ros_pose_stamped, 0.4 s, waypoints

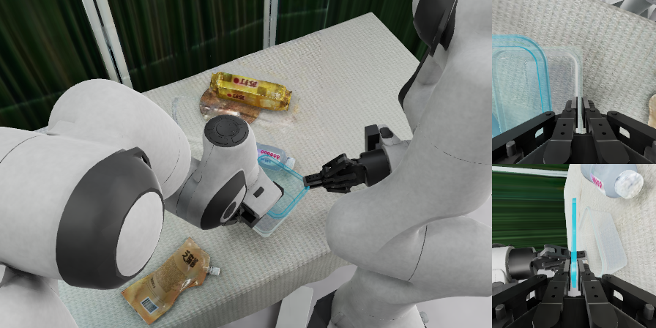R 265 -280 106, 35 91 -21, -9 -19 -98, 8. L 288 -123 61, 3 -9 -99, -32 94 -10, 5. Camera -141 101 981, 49 -26 -83, -48 -88 0
right_pose: {position: {x: 0.2648, y: -0.2799, z: 0.1063}, orientation: {x: -0.763, y: 0.149, z: -0.111, w: 0.620}}
right_gripper: {position: 0.0079}
left_pose: {position: {x: 0.2883, y: -0.1229, z: 0.0610}, orientation: {x: -0.165, y: 0.985, z: -0.050, w: 0.009}}
left_gripper: {position: 0.0055}

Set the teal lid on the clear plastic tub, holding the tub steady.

right_pose: {position: {x: 0.2684, y: -0.2776, z: 0.1055}, orientation: {x: -0.764, y: 0.146, z: -0.114, w: 0.618}}
right_gripper: {position: 0.0004}
left_pose: {position: {x: 0.2836, y: -0.1140, z: 0.0582}, orientation: {x: -0.162, y: 0.986, z: -0.042, w: 0.006}}
left_gripper: {position: 0.0001}
